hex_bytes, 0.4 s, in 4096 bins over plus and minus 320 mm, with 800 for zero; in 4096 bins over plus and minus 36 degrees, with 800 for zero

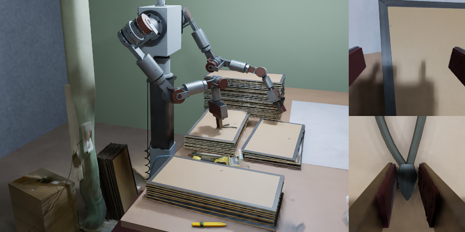R 282 809 2045, 15 99 7, 42 0 -91, 19. L 737 788 2266, 44 80 -41, -51 -16 -85, 83. Base. Camera 925, 0 34 94, 100 0 0

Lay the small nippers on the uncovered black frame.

7FF7FF80E80080080079F800800800800800800004800800800
